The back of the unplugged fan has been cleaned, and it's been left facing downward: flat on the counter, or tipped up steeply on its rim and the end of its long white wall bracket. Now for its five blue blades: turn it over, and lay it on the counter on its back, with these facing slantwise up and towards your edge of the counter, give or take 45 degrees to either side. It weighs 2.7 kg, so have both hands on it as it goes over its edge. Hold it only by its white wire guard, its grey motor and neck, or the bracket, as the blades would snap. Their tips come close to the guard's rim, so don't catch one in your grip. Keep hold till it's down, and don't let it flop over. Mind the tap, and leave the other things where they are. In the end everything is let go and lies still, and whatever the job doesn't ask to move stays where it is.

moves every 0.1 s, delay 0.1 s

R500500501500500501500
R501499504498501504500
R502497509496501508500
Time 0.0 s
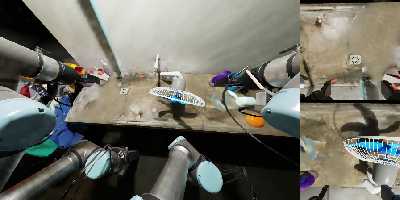C559 R585583317504587549400500507087 L420583331505588548400501507088

R504495516493502514500
R506493523490503520500
R508493530487504526500
R511493537484506531500
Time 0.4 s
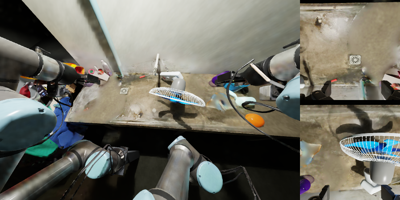C559 R586582320495589545401490509087 L420583331505588548400501507088

R513494543481507535500
R516496549477509538500
R518500554474510541500
R520504559471511543500
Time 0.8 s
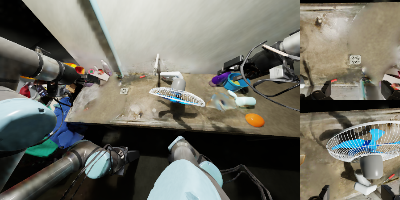C559 R589580330472590532408465518087 L420583331505588548400501507088

R521509563469512544500
R522514566467513544500
R523520568465514543500
R523527568463514542500
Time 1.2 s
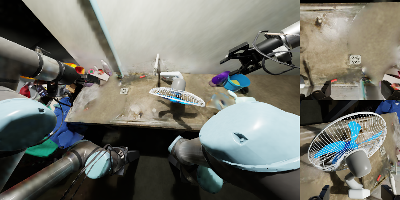C559 R594582344442580515429441538087 L420583331505588548400501507088

R522533567462514540500
R521538564462513538500
R519541561463512535500
R516543556464511532500
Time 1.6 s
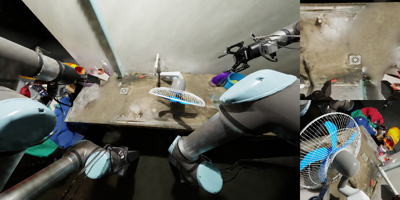C559 R600589360419558502456437564087 L420583331505588548400501507088

R513544550466510529500
R510542544469509525500
R508539537473507521500
R506533529478506517500
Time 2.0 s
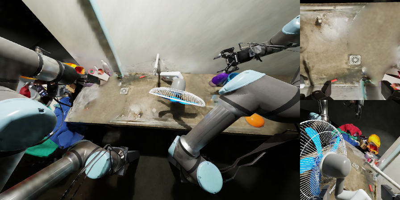C559 R603599373407535496477449583087 L420583331505588548400501507088

R504525521484504512500
R502516513490503508500
R501509508494501504500
R500505504497501502500
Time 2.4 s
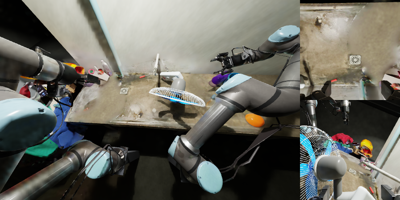C559 R605606378403524495486460591087 L420583331505588548400501507088

R500503503
R500502502
hold
hold
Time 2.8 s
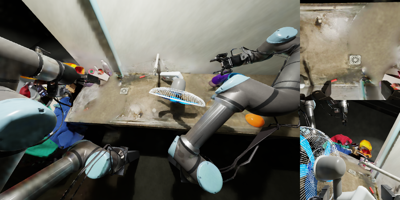C559 R605607379403523496487461591087 L420583331505588548400501507088

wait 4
L501500500
L503501501500499500500
L506503502499498499500
L510504504499496499500
L514507506499494498500
